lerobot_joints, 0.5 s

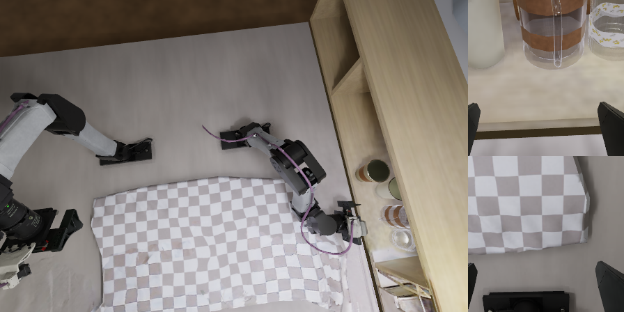R joints -11 85 110 -87 -5 -9, 273 -293 270, 47 0 -88, -1 -100 0, 87. L joints 27 130 63 69 -63 5, 374 606 56, 2 100 2, 100 -2 -5, 87. Camera 284 163 907, -22 3 -97, 13 99 0
{"right_j1.pos": -10.5, "right_j2.pos": 85.0, "right_j3.pos": 110.1, "right_j4.pos": -87.2, "right_j5.pos": -4.7, "right_j6.pos": -8.9, "right_grip.pos": 100, "left_j1.pos": 26.5, "left_j2.pos": 129.7, "left_j3.pos": 63.3, "left_j4.pos": 69.0, "left_j5.pos": -62.6, "left_j6.pos": 5.3, "left_grip.pos": 100}

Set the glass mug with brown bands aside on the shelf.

{"right_j1.pos": -10.5, "right_j2.pos": 85.0, "right_j3.pos": 110.1, "right_j4.pos": -87.2, "right_j5.pos": -4.7, "right_j6.pos": -8.9, "right_grip.pos": 100, "left_j1.pos": 30.8, "left_j2.pos": 135.7, "left_j3.pos": 69.7, "left_j4.pos": 65.8, "left_j5.pos": -56.9, "left_j6.pos": 1.0, "left_grip.pos": 100}
